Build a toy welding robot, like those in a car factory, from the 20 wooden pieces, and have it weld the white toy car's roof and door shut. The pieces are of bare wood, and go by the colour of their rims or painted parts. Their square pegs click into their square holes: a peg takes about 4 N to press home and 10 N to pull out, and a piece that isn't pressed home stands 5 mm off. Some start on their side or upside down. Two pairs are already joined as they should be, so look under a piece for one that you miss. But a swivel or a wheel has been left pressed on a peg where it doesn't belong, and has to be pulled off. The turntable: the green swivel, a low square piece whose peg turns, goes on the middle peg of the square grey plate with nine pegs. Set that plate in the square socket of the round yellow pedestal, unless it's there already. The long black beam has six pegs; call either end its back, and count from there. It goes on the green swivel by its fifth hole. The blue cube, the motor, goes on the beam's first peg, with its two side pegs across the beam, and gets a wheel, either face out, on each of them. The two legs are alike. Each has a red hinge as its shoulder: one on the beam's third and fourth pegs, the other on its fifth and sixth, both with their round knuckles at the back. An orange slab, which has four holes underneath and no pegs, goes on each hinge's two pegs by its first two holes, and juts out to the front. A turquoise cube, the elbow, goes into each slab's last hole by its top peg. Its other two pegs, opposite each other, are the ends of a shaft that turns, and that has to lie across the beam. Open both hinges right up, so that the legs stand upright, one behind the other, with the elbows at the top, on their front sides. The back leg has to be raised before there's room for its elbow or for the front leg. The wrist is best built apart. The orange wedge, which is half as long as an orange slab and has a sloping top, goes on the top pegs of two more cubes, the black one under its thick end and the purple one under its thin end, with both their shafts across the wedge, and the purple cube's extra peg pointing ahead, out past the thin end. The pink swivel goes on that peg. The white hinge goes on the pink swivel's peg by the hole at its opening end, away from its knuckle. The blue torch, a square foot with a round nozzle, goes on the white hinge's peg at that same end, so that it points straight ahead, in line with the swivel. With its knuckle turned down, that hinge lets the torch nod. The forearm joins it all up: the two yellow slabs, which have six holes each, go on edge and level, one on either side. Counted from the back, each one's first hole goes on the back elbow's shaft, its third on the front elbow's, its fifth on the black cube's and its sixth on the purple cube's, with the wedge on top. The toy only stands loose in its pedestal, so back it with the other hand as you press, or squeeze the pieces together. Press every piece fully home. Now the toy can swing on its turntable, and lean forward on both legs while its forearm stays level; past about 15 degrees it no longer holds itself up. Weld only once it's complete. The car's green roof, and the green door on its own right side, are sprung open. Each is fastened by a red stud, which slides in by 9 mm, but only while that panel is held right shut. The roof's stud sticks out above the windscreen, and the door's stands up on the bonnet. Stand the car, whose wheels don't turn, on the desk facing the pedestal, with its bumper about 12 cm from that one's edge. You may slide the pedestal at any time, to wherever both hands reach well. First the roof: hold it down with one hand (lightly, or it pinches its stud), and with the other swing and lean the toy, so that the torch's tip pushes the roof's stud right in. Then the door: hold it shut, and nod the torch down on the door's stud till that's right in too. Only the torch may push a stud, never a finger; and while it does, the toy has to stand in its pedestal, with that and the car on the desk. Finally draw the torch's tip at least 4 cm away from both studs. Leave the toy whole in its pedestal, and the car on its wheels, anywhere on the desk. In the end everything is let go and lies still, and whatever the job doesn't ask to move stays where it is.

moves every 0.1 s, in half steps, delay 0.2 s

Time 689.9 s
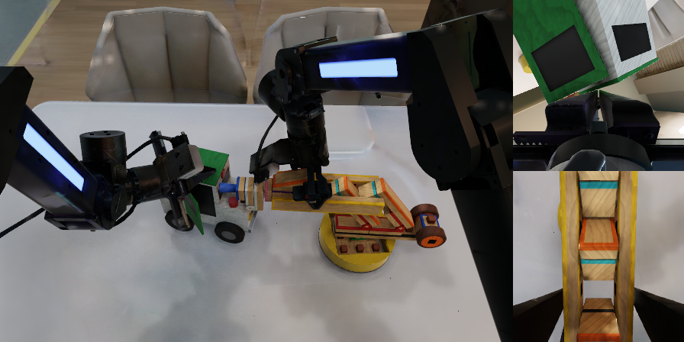C549 R525639360521598493493495400067 L480631365581533548468456584000

R509494507506500489490 L500508500
R509494507508500489490 L500508500
R509494507508500489490 L500508500
R509494507508500489490 L500508500
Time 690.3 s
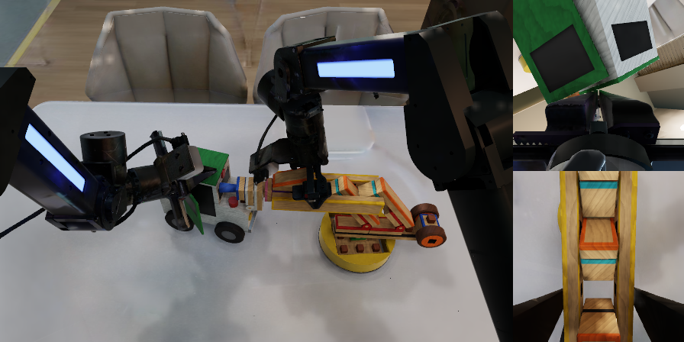C549 R525639360522597493493494400067 L480631365581533548469455584000

R509494507508500489490 L500508500
R514490504510500489490 L500496500
R520486501512500489490 L500486500
R529480498512498489490 L497468494
R537474497514498488490 L494448487
R554470501512500485490 L491432493506502497500
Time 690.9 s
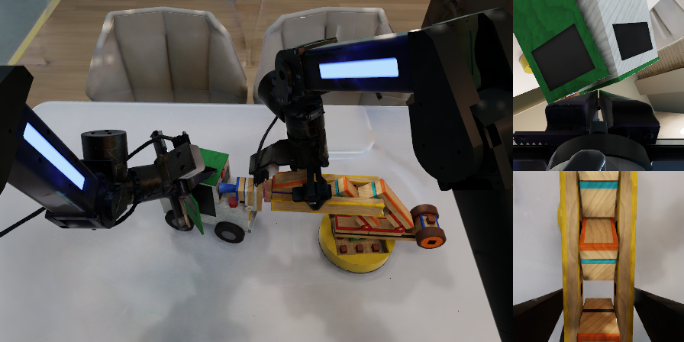C549 R525638359520598495493496400067 L480631365580536548468458585000

R570468507511500481490 L492430499510502497500
R573474514509502475490 L495442505513502496500
R579476515510502471490 L497458508513504496500
R583478513510500469490 L499464510513504496500
